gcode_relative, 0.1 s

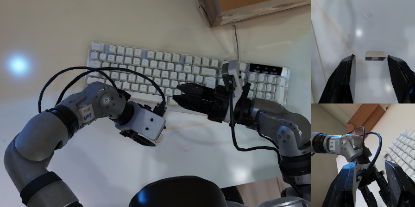R 251 -48 132, 45 89 -4, 58 -32 -74, 34. L 191 9 10, -44 -55 -71, -78 62 1, 38. Camera 107 27 953, 16 -3 -99, -18 -98 0

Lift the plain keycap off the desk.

T1 G91 G1 X0.0 Y0.0 Z0.0 A0.0 B0.0 C0.0 S34.3
T2 G91 G1 X0.5 Y0.2 Z0.0 A0.0 B0.0 C0.0 S12.4
